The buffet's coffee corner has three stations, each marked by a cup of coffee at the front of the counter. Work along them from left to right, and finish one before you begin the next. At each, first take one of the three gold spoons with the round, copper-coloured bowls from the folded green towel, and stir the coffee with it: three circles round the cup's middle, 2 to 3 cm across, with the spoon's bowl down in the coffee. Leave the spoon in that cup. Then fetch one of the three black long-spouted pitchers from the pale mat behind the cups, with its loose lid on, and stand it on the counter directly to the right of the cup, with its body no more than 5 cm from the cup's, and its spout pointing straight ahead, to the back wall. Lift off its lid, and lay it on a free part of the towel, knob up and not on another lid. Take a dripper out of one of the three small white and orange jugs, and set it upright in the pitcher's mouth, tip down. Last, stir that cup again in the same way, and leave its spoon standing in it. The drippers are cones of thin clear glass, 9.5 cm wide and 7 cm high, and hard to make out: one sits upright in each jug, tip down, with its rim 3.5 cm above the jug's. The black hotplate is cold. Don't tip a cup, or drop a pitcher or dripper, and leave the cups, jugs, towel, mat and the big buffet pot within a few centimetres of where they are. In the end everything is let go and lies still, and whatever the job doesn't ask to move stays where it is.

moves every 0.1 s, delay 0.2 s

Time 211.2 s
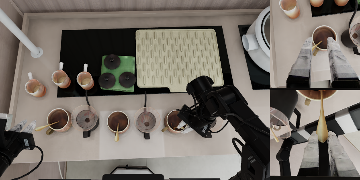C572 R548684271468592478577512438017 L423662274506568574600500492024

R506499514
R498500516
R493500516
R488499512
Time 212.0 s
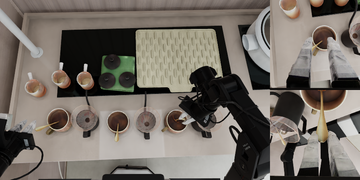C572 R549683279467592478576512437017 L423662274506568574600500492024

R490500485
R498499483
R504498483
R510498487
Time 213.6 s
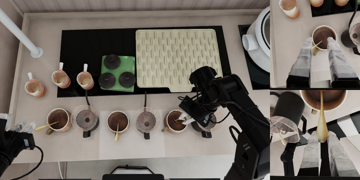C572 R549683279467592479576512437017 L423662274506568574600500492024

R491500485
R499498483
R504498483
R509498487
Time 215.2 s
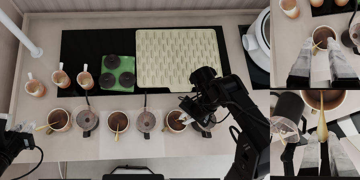C572 R549683279467592479576512437017 L423662274506568574600500492024

R502503479512497489490
R498502477514496487490
R490503480514495487490
R486507483514494487490
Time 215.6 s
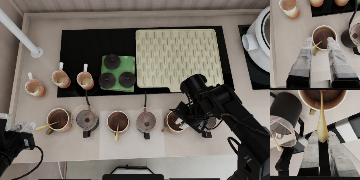C572 R547685274478597488579510439017 L423662274506568574600500492024

R487509483513494487490
R491505488508496493490
R492505491507497495490
R495508494509498493490
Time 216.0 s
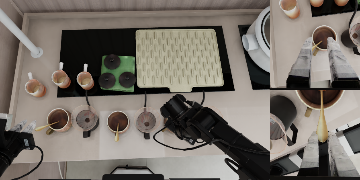C572 R543688269496600505583506445017 L423662274506568574600500492024

R494509491508496493490
R496506493505497495490
R497505496504498496490
R498506499505499495490
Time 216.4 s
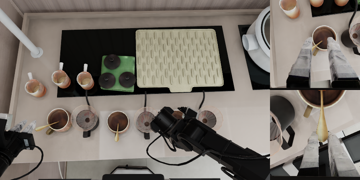C572 R542691267505599516586504448017 L423662274506568574600500492024

R498507499506498494490
R498506498504498496490
R498506498503499497490
R499506499504499496490
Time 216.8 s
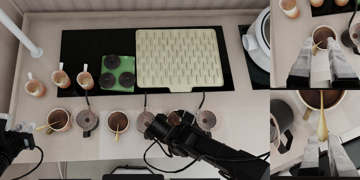C572 R542692267511597523587503450017 L423662274506568574600500492024

R498505499502499497490
R498503498
hold
hold
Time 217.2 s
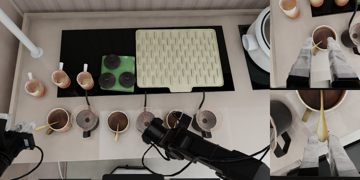C572 R542694267514595527587501451017 L423662274506568574600500492024

hold
R499500499500500501519
R499500499500500500519
R499500500500500500515
hold
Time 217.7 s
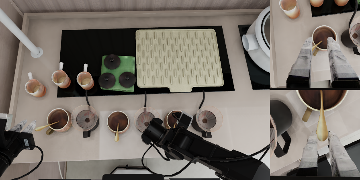C572 R541694266514595527587501451025 L423662274506568574600500492024

hold
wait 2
R499485497
R498471494
R506465498506494500500
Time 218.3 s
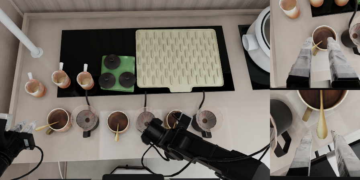C572 R541694266515595526587500451034 L423662274506568574600500492024

R517466503511489499500
R527471504511488499500
R529477504510489499500
R531482506510491499500
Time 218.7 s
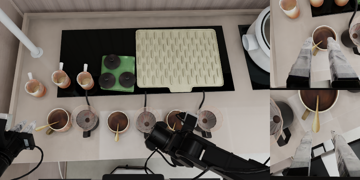C572 R545682266514592536592502460034 L423662274506568574600500492024

R532483507510491499500
R533484507510491499500
R533484507510491499500
R534484507511491499500
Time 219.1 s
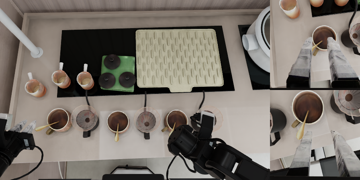C572 R556675269509587549597503477034 L423662274506568574600500492024

R534485507511492499500
R534486506510492500500
R532487506509493500500
R523490504507497500500
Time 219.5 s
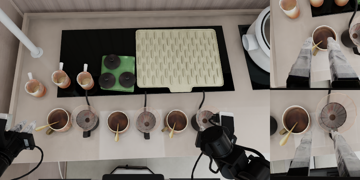C572 R568669273502579562600502493034 L423662274506568574600500492024

R519492503506498500500
R516493503505496499500
R518493503505498499500
R515494502505498500500
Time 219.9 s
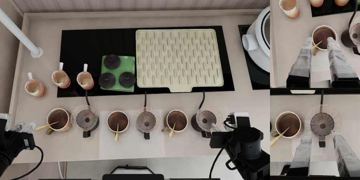C572 R576666275497573568600502502034 L423662274506568574600500492024

R511496501503499500500
R509497500503500500500
R508496501503498500500
R509496501503498499500
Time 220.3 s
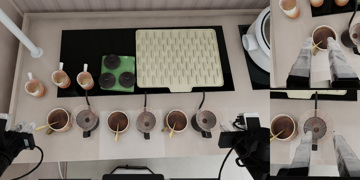C572 R580664276495570571600501506034 L423662274506568574600500492024

R510496501
R508496500502499500500
R506496500
R504497500
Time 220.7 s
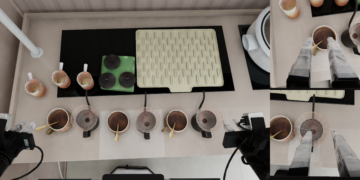C572 R583663276493568573600501510034 L423662274506568574600500492024

R501498500
hold
hold
hold
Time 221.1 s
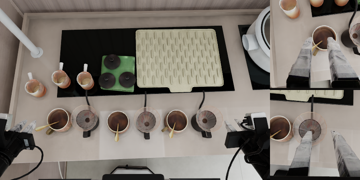C572 R584663276493568573600501509034 L423662274506568574600500492024

hold
hold
hold
hold
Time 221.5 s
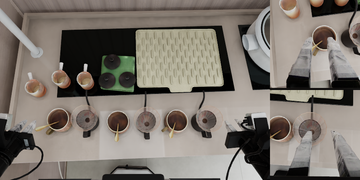C572 R584663276493567573600501510034 L423662274506568574600500492024

hold
hold
hold
hold
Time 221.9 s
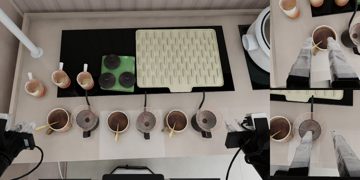C572 R584662276493567574600501510034 L423662274506568574600500492024

hold
hold
hold
hold
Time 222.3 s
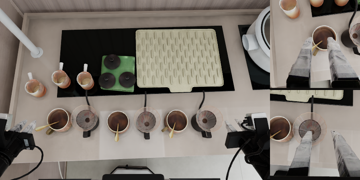C572 R584662276493567574600501510034 L423662274506568574600500492024

done
